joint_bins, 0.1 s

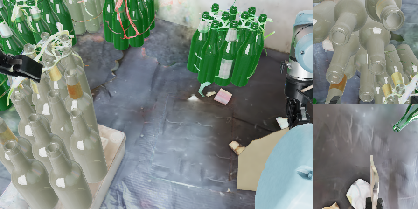R joints 78 -74 89 -85 -102 -101, 506 -310 188, -38 -13 -92, -92 0 38, 7. L joints 73 -127 111 -104 -82 -16, 374 341 426, 50 -1 -87, -1 100 -2, 87. Camera -4 1 850, 63 9 -77, 16 -99 2

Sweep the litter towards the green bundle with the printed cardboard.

129 130 126 128 128 127 0 128 128 128 128 128 128 253
